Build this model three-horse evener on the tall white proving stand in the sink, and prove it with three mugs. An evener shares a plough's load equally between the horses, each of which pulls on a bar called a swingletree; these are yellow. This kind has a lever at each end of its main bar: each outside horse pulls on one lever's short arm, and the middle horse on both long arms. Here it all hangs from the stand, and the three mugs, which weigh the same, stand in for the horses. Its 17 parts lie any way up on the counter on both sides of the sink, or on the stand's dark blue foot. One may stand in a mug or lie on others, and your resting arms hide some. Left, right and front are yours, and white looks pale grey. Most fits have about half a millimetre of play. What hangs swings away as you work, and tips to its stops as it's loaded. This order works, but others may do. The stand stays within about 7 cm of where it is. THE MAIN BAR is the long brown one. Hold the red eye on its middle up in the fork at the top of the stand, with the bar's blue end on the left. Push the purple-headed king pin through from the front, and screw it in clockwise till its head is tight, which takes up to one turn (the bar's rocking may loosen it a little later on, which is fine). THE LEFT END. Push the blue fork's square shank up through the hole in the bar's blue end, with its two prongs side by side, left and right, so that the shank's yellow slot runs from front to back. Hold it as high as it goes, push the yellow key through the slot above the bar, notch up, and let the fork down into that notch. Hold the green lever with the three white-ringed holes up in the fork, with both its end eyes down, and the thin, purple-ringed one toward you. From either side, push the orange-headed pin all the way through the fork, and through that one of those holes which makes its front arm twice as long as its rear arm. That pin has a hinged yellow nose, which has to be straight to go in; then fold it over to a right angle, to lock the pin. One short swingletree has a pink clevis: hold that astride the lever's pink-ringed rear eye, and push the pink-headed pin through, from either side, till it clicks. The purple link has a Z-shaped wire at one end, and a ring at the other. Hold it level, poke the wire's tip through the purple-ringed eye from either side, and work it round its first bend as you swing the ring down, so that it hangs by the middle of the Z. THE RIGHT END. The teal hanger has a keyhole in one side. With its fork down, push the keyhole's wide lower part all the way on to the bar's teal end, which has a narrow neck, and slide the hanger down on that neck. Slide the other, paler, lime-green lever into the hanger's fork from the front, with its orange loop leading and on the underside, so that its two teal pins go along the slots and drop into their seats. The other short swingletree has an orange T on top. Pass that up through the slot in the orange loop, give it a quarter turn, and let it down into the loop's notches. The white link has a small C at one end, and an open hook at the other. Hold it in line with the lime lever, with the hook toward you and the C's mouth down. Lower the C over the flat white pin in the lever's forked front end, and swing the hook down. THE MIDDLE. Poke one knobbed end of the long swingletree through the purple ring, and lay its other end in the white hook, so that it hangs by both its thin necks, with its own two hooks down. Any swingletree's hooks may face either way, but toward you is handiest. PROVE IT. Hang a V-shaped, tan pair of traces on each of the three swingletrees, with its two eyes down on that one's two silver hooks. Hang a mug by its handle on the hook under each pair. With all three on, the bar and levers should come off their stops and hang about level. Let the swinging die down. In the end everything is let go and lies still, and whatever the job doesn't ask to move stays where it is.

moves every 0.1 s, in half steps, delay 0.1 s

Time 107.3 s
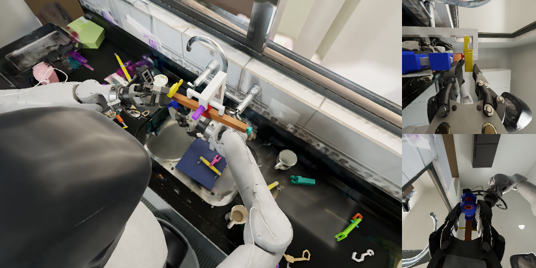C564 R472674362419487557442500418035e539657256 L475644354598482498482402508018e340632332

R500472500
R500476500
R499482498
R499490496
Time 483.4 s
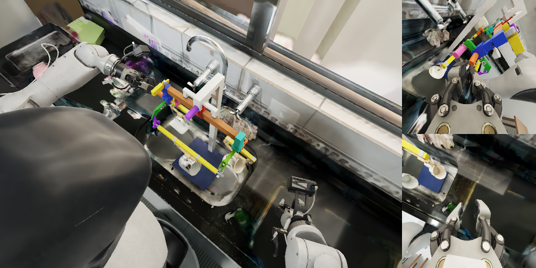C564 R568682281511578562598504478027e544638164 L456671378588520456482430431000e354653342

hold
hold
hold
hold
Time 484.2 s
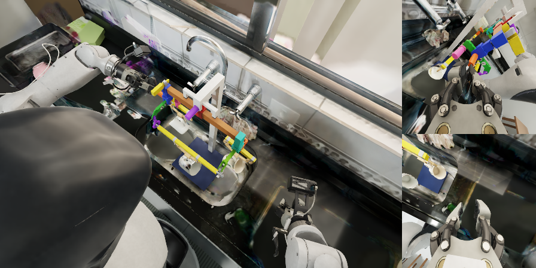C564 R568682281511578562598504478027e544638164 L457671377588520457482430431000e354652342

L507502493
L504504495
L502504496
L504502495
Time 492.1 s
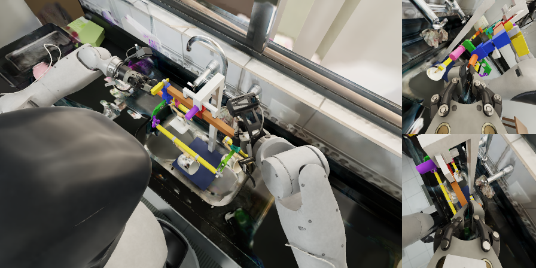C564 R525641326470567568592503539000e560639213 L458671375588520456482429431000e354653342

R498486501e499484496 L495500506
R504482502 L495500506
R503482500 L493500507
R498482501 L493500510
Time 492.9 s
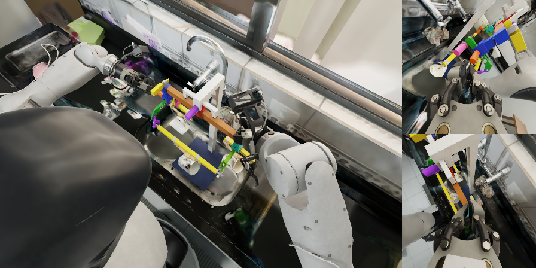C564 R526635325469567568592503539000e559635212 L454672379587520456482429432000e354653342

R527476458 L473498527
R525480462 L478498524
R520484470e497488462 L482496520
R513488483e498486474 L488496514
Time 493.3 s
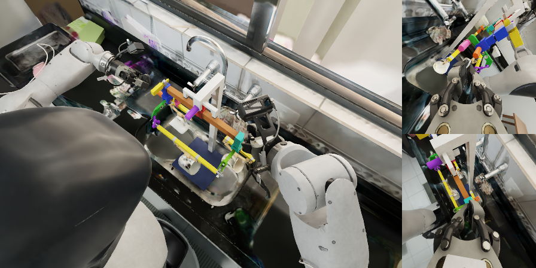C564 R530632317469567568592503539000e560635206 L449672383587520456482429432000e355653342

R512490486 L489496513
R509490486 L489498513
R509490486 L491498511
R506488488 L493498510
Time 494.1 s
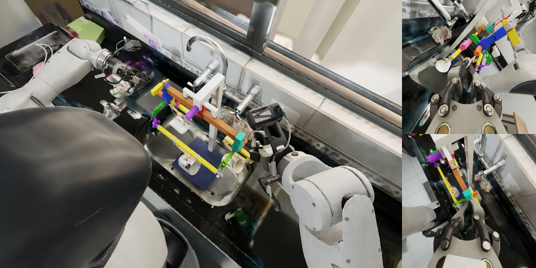C564 R533631312470567568592503538000e559634200 L446671385587520456481429432000e356652343

R503492493e497486485 L491500509
R503492498 L496498505
R500492500 L498498504
R500492500 L498498504
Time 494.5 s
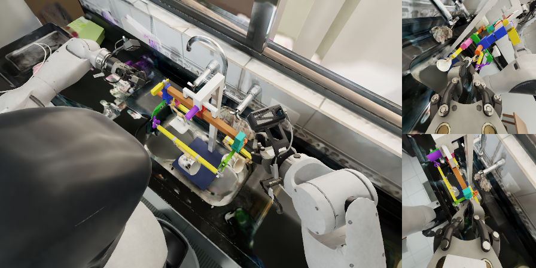C564 R534631311470567568592503538000e559632198 L446671386588520456482429432000e356651343

R500492500 L498500504
R500494500
R500494500
R500496500
hold
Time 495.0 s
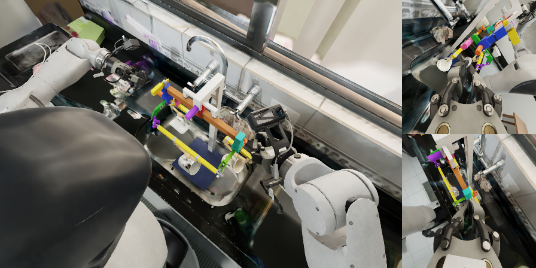C564 R534630311470566568592502539000e559632198 L445671386588520456482429432000e356651343

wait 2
R500500500500498500520 L500500500500500500520
R500500500500498500520 L500500500500500500520
R501500502500500500515 L500500500500500500515
hold
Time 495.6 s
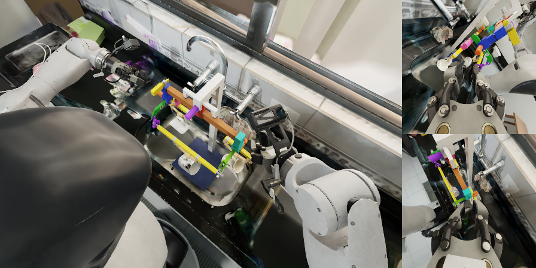C564 R534630311469566569592502539018e559632198 L445671387588520456482429431018e356651343

hold
hold
hold
R498502501500500500521 L500500500500500500521
R500500500500500500521 L500500500500500500521
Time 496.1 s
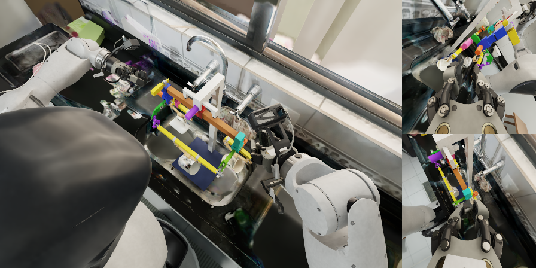C564 R534630311469566569592502539023e559632198 L445671387588520456482429431024e356651343

R499500498500500500513 L500500500500500500512
hold
hold
hold
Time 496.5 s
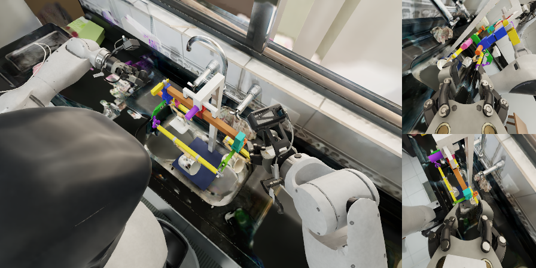C564 R534630311469566568592502539039e559632198 L445671387588520456482429431040e356651343

hold
R500500500500500500520 L500500500500500500521
R500500500500500500520 L500500500500500500521
R500500500500500500512 L500500500500500500513
hold
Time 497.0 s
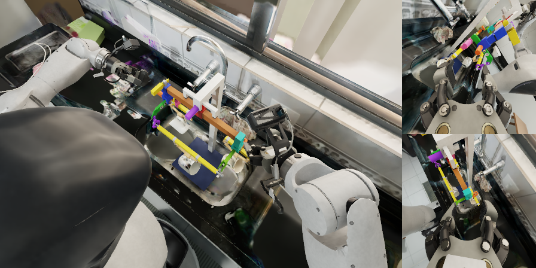C564 R534630311469566568592502539058e559632198 L445671387588520456482429431059e356651343

hold
hold
hold
R500500500500500500521 L500500500500500500520
R500500500500500500521 L500500500500500500520
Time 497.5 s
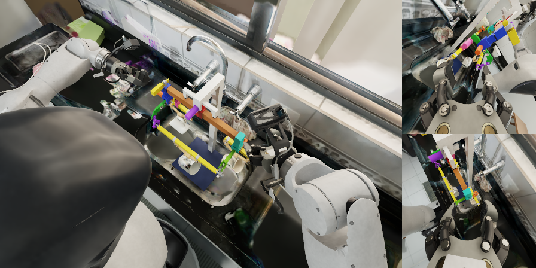C564 R534630311469566568592502539062e559632198 L445671387588520456482429431064e356651343

R500500500500500500513 L500500500500500500512
hold
hold
hold
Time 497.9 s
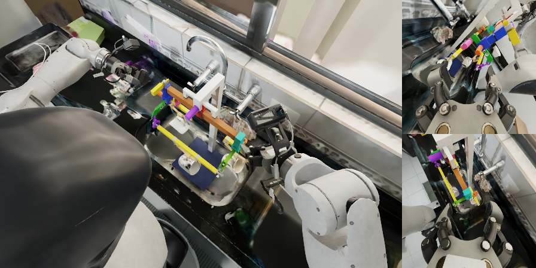C564 R534630311469566568592502539079e559632198 L445671387588520456482429431079e356651343

hold
hold
hold
hold
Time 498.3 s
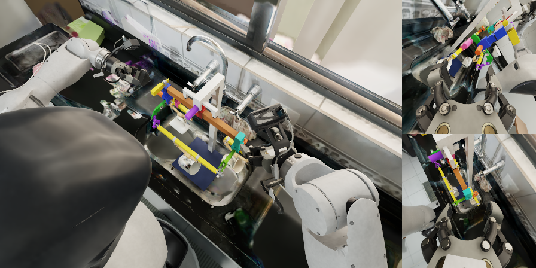C564 R534630311469566568592502539079e559632198 L445671387588520456482429431079e356651343

hold
hold
hold
hold
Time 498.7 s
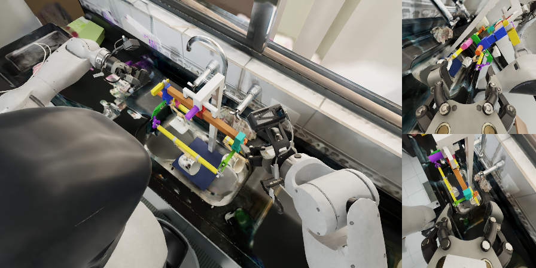C564 R534630311469566568592502539079e559632198 L445671387588520456482429431079e356651343

hold
hold
hold
hold
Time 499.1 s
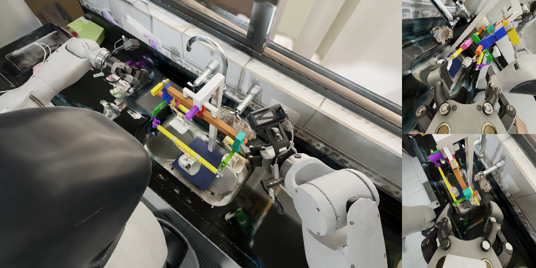C564 R534630311469566568592502539079e559632198 L445671387588520456482429431079e356651343

hold
hold
hold
hold
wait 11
done
